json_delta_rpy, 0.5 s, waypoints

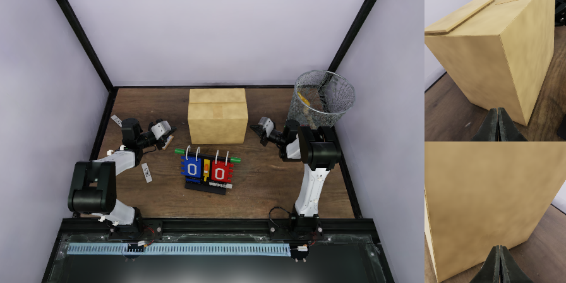R 435 -170 78, 58 80 -19, 81 -53 24, 0. L 371 172 160, 57 -78 -27, -82 -51 -27, 0. Camera -172 3 959, 52 1 -86, 0 -100 -1

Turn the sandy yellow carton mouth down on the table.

{"right": {"position": {"x": -1.3, "y": 9.9, "z": 4.5}, "rotation": {"roll": 0.0, "pitch": -2.8, "yaw": 4.2}}, "left": {"position": {"x": 35.9, "y": -21.3, "z": -51.4}, "rotation": {"roll": -1.0, "pitch": -12.5, "yaw": -16.3}}}
